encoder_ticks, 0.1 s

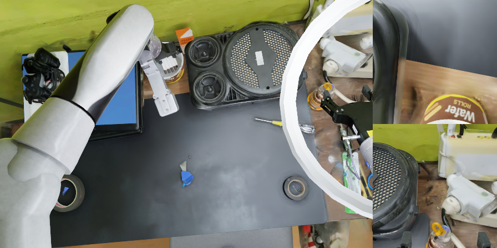R joints -7 20 1 -125 29 62 -11, 462 -239 193, 80 10 -60, 12 -99 -1, 69. L joints -80 12 113 -32 20 -39 -42, 602 162 76, 20 -8 -98, -32 94 -14, 32. Camera 301 0 856, 15 13 -98, 1 -99 -13
1971,2274,2065,625,2378,2751,1926,69,1134,2184,3332,1681,2271,1606,1569,32

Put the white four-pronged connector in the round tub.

1971,2274,2065,625,2378,2751,1926,69,1164,2156,3341,1737,2286,1594,1598,26
